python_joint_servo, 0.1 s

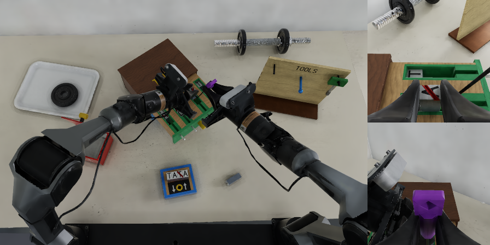R joints 25 81 -33 -24 -35 19, 352 -87 241, 77 60 -22, 61 -79 -1, 16. L joints -34 111 -65 64 -18 -52, 403 -43 144, 50 -68 -53, -80 -60 0, 22. Camera -1 -4 865, 38 -2 -92, -3 -100 1
right.servo_j([0.436, 1.417, -0.583, -0.427, -0.618, 0.337])
right.gripper.move(0.016)
left.servo_j([-0.585, 1.933, -1.141, 1.118, -0.322, -0.906])
left.gripper.move(0.022)

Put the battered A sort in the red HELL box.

right.servo_j([0.441, 1.423, -0.587, -0.414, -0.592, 0.326])
right.gripper.move(0.000)
left.servo_j([-0.580, 1.899, -1.151, 1.137, -0.327, -0.931])
left.gripper.move(0.011)
